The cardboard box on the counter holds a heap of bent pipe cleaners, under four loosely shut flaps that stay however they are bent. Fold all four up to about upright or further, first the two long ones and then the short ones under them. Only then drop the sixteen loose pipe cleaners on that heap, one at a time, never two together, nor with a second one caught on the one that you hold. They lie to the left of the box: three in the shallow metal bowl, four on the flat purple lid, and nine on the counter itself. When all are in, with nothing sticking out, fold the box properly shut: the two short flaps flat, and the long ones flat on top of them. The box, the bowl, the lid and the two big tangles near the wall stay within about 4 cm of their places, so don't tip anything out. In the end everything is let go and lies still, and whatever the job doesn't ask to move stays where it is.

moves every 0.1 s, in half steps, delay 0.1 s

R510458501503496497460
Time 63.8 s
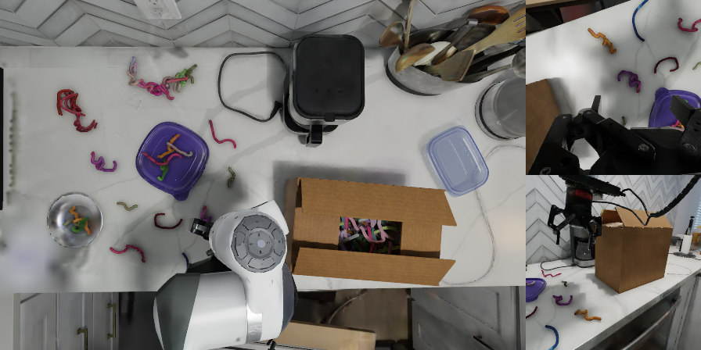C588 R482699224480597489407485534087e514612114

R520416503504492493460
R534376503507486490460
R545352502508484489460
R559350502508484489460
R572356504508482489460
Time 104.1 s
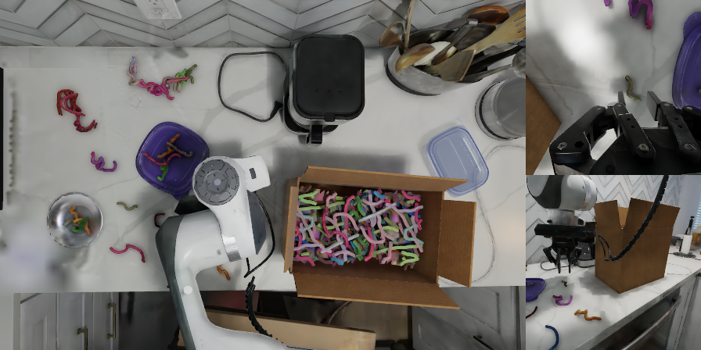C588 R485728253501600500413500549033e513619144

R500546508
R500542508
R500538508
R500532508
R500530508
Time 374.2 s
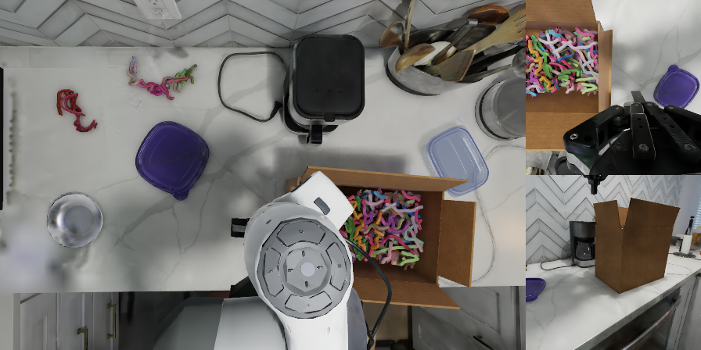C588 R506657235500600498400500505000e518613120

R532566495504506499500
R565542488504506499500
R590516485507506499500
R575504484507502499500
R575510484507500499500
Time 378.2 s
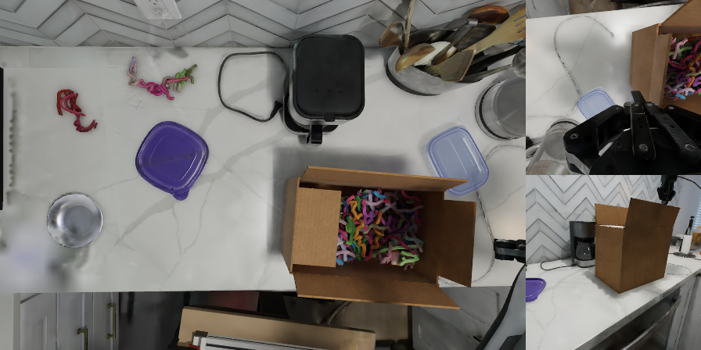C588 R606660226499600498400499508000e533618138

R434536510
R410514506504502496500
R398510501506504494500
R395516495506504494500
R398528492504504496500
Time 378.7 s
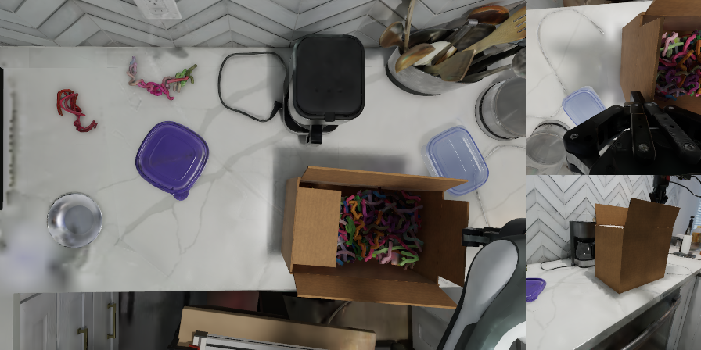C588 R595666230498600498400498506000e530617135

R411550491504506496500
R424568492504506496500
R432582492503506494500
R449582489503504494500
R463576489503504494500
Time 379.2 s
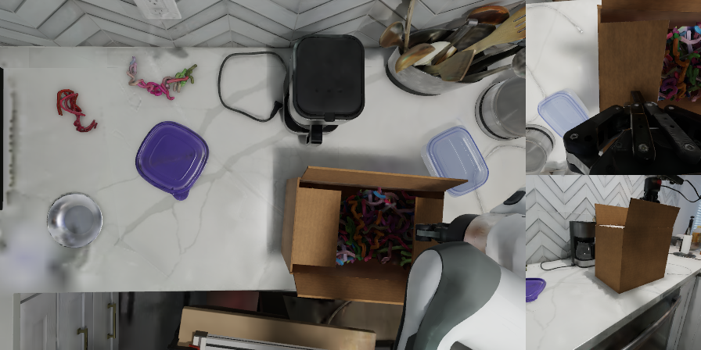C588 R580674231497600498400498506000e527614127

R479552487503504494500
R487532487504506493500
R492470509504506493500
R500500500500500500500
R500500500
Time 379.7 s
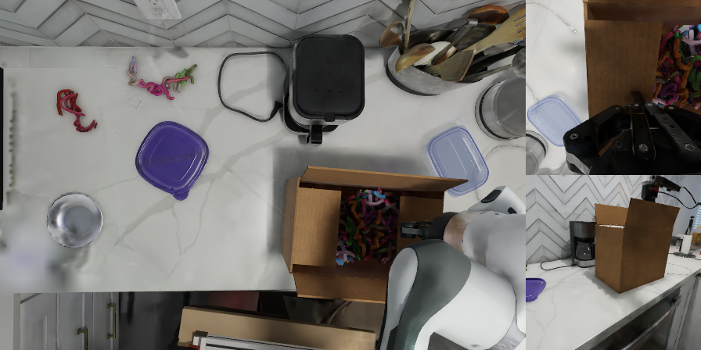C588 R578680231497600499400498506000e526614125

R499506496
R500506497
R500504500
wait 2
R502464513503502497500
R503424528506506494500
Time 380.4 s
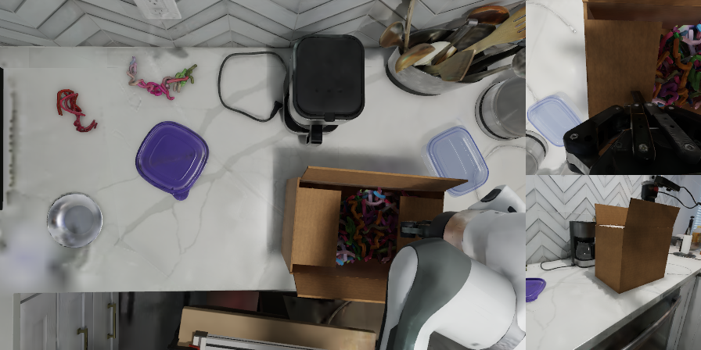C588 R578680231497600498400497506000e526614126

R481396537504506493500
R457384544503506494500
R428396556500506497500
R411412567
R427440583497506497500
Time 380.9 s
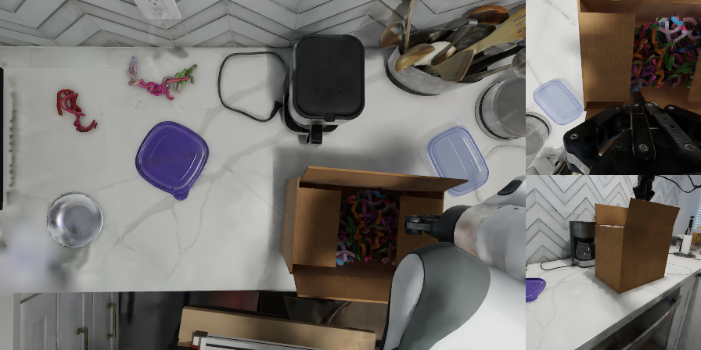C588 R571661237499600501400499506000e526615129

R448462592497506497500
R470476594497506497500
R490486599497508497500
R501490605497508497500
R508492603499508496500
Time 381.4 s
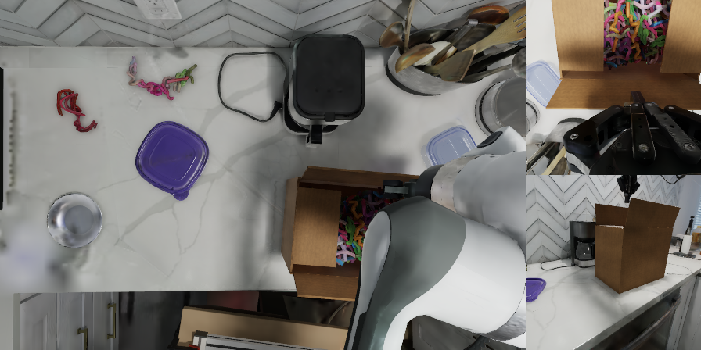C588 R562655249499600501400499505000e525618141

R515512596500508497500
R516530586500508497500
R513552549500508497500
R510566515500508497500
R504544470503508497500
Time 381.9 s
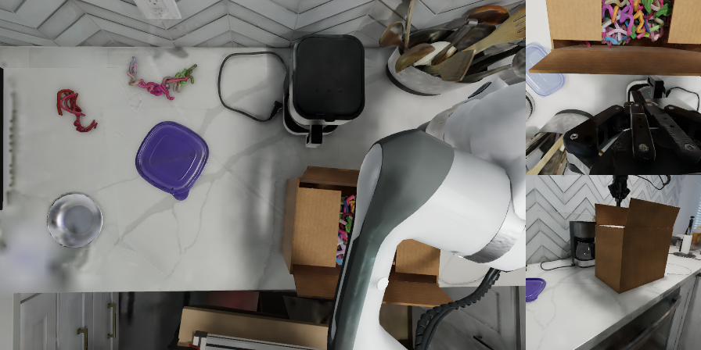C588 R562659264499600499400499505000e528629159

R497522432503506497500
R489504400503506497500
R482504384504506499500
R479516379504504499500
R479530381504504499500
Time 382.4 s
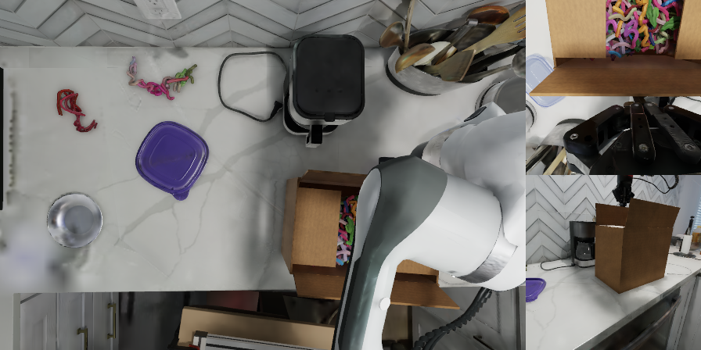C588 R564664256499600498400499506000e526622148

R479556393503504497500
R481574405504504496500
R480586415504504496500
R480578435504504496500
R481564451504504496500
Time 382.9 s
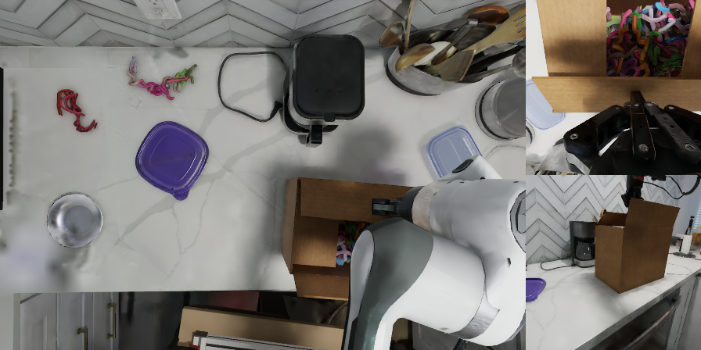C588 R563673240498600498400498506000e525615130

R484546468506504494500
R489532480504504493500
R490522487504506493500
R491514492504506493500
R490468470504504493500
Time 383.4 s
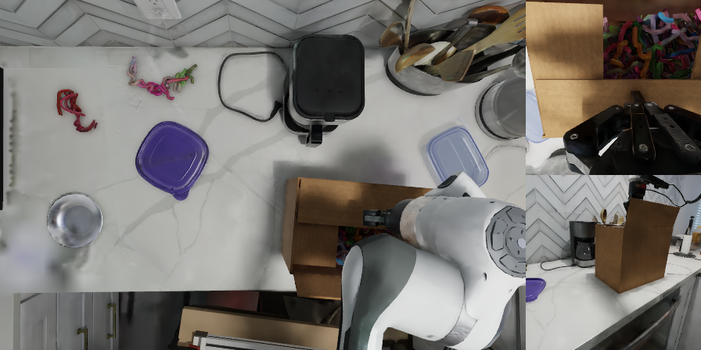C588 R561680236497600498400497506000e524614124

R490426448504504493500
R490428448501504493500
R490444459503506494500
R493472476501506493500
R496494487499506493500
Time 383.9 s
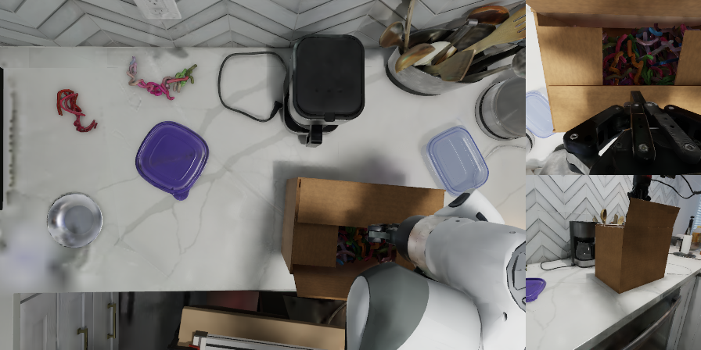C588 R561670231497600501400497506000e524613118

R496506493499504493500
R497506494499504493500
R497506494499504496500
R497504494
R499500496
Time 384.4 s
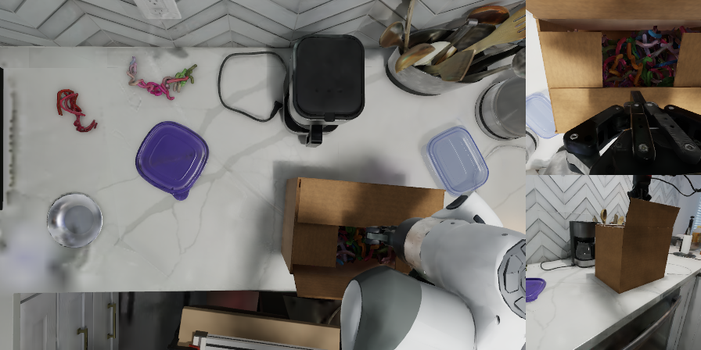C588 R560670230499600500400499508000e524613117

hold
hold
hold
hold
R500502503
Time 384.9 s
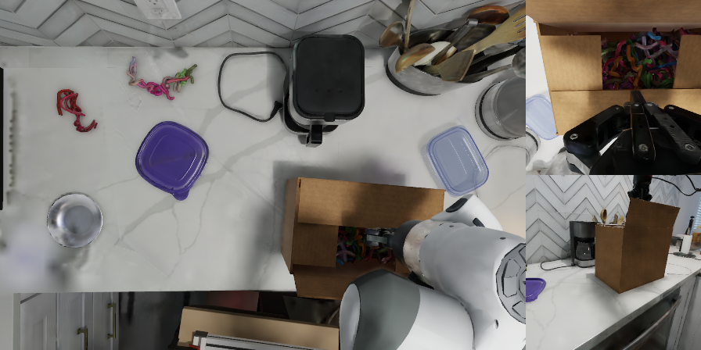C588 R560670229500600500400500509000e524613116

R501502504
R501502504
R501502504
hold
R498466479
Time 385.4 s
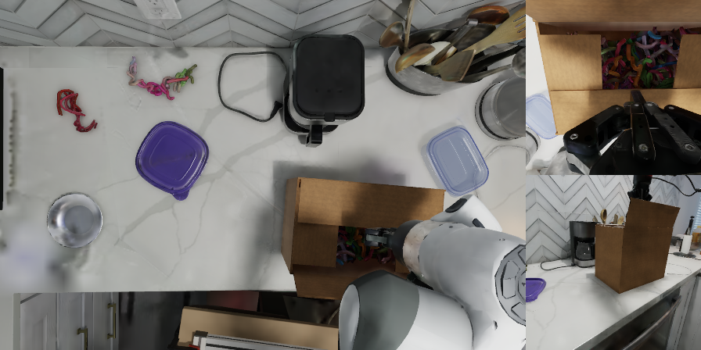C588 R560670229500600500400500509000e524613115

R497430452
R494412418
R489402391
R486424383
R486448383
R488474393
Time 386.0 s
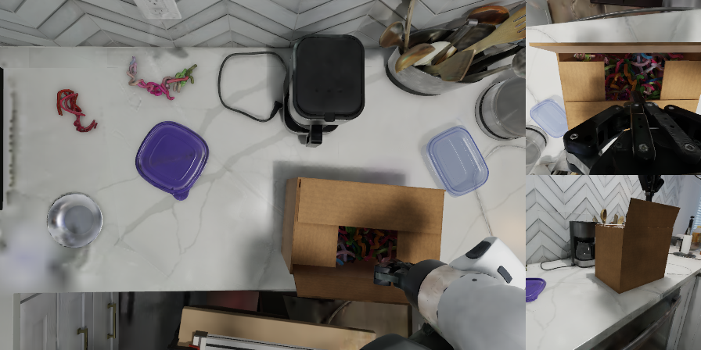C588 R559656216500600502400500508000e523613104

R488490393
R488498393
R486500394
R488518404
R489538414
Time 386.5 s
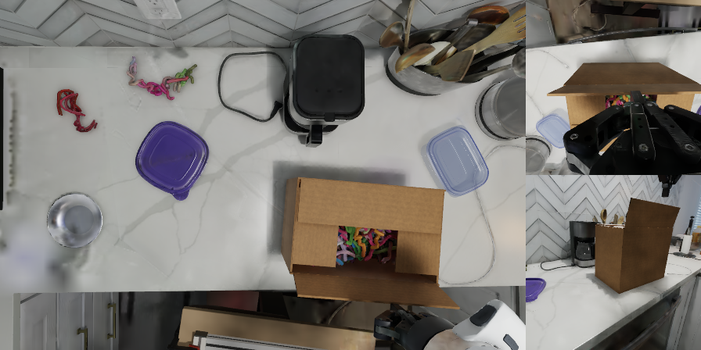C588 R558654198500600502400500508000e522616089

R492562448
R496578482
R502560530
R506538565
R511514586
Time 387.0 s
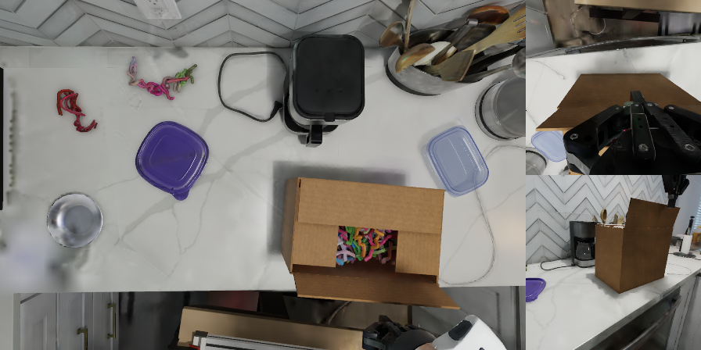C588 R557663193499600501400499508000e521618081

R508502572
R506500579
R505504589
R505508600
R505524595
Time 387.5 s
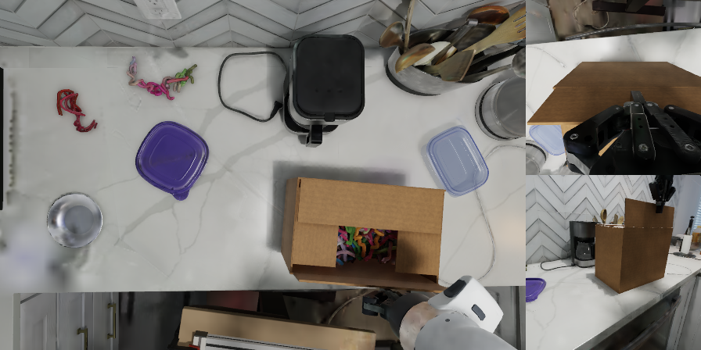C588 R558667205502600501400502508000e522615091

R505536583
R505538566
R503534554
R505524544
R502516535
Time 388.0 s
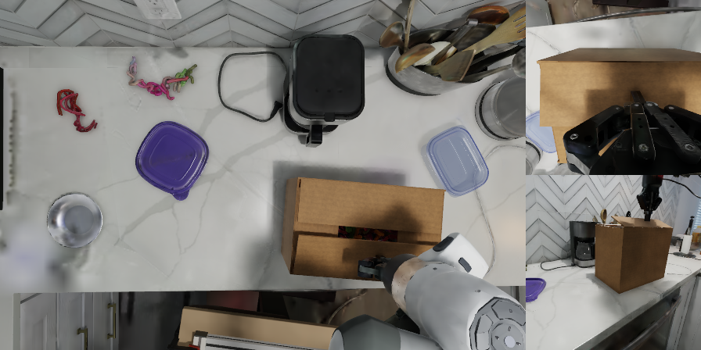C588 R559675216502600500400502508000e523613102

R502514527
R500512523
R500514520
R500516517
R499518516
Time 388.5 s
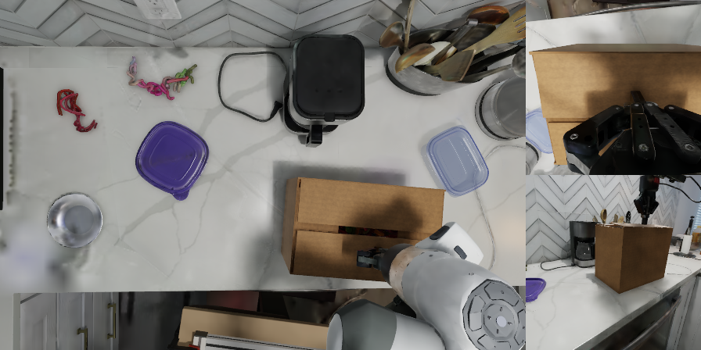C588 R560678219502600500400502508000e523613105

R499516513
R499512510
R497510509
R497510509
R497510509
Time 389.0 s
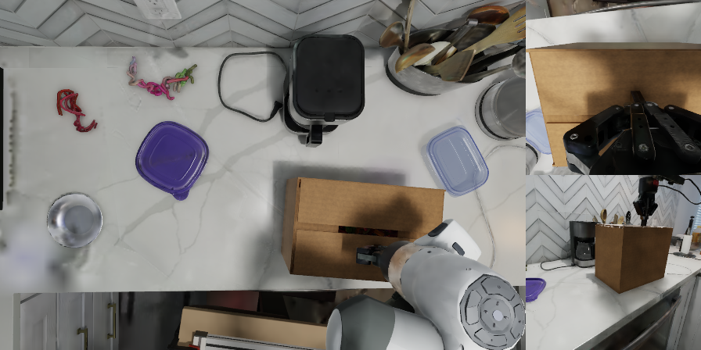C588 R560680220502600500400502508000e523613105

R497510509
R497510509
R496510507
R496510507
R497510506
R497510506
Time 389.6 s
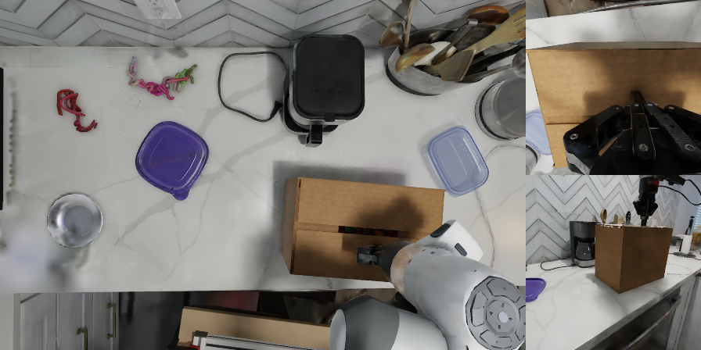C588 R560680220501600501400501509000e523613105

R496510507
R497510506
R497510506
R497510506
R497510506
R496462507499498501540
R496414507499498501540
R497366506499498501540
R500334503496500501540
R500372503496500501540
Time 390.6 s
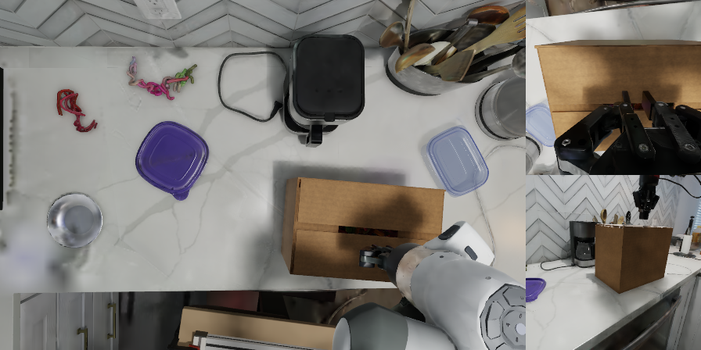C588 R559670221501600502400501509027e523613106

R501422504496500501540
R500466506493498501540
R500488503493498501537
R499490501493498501527
R499486499494498503518
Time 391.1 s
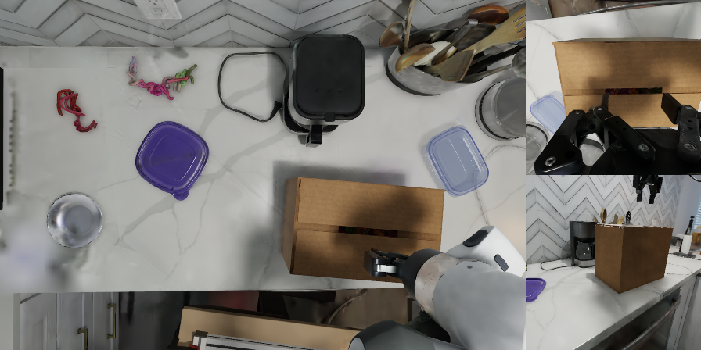C588 R560659221501600502400501509074e523612108

R499484499496498501508
R501488499
R501494499
hold
hold
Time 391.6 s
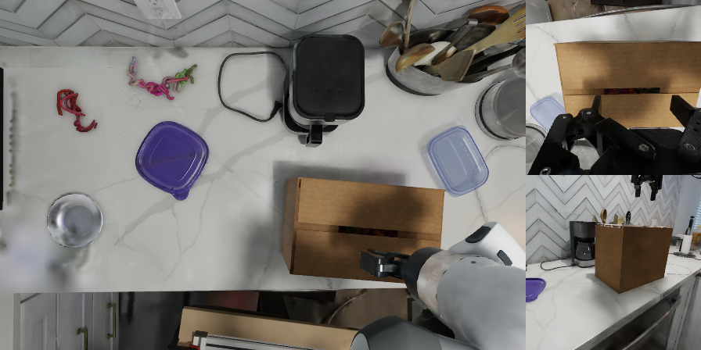C588 R559656221501600500400501509087e523612111

hold
hold
hold
hold
hold
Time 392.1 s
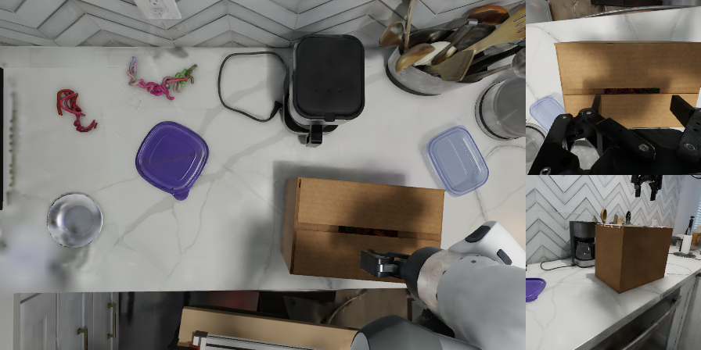C588 R559656221500600500400500508087e523612111

hold
hold
hold
hold
hold
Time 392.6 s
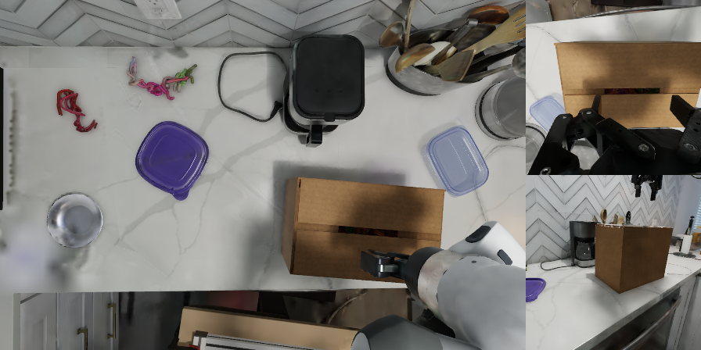C588 R559657221500600500400500508087e523612111

hold
hold
hold
hold
hold
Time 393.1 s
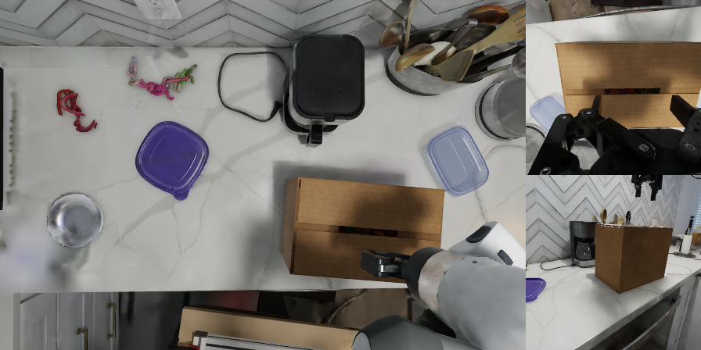C588 R559657221500600500400500509087e523612111

done
